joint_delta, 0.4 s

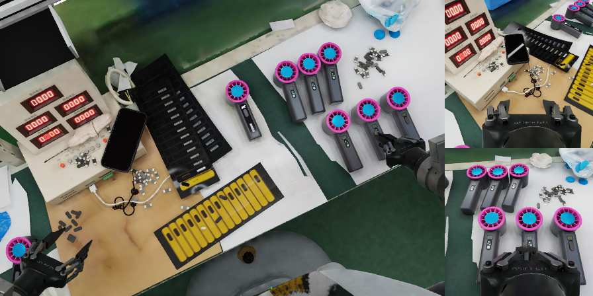R joints -45 -6 -59 129 80 13 33, 283 -370 57, 63 0 -77, 0 -100 0, 7. L joints 57 25 37 -120 -67 -12 15, 307 342 145, 48 -47 -74, -71 -71 0, 61. Camera 173 73 1010, 22 -9 -97, -37 -93 0

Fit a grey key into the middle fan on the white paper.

R503505504477506498483497 L500500500500500500500501
